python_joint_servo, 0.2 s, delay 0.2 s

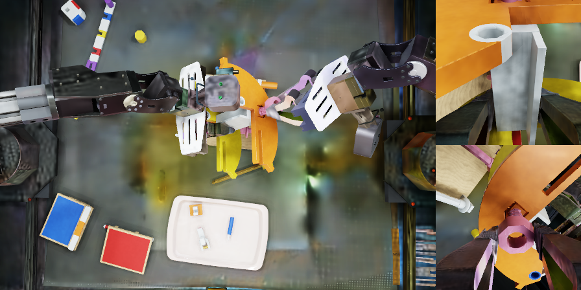R joints -27 -20 25 31 54 -170, 85 -95 253, -16 62 -77, -61 54 57, 28. L joints 15 4 18 -32 31 30, 68 -17 178, -11 -68 -72, -98 -3 18, 27. Camera -6 -4 846, 4 1 -100, 1 -100 -1
right.servo_j([-0.480, -0.340, 0.438, 0.550, 0.951, -2.968])
right.gripper.move(0.028)
left.servo_j([0.264, 0.062, 0.307, -0.553, 0.541, 0.520])
left.gripper.move(0.027)

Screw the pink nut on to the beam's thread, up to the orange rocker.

right.servo_j([-0.466, -0.344, 0.461, 0.554, 0.914, -2.975])
right.gripper.move(0.000)
left.gripper.move(0.000)
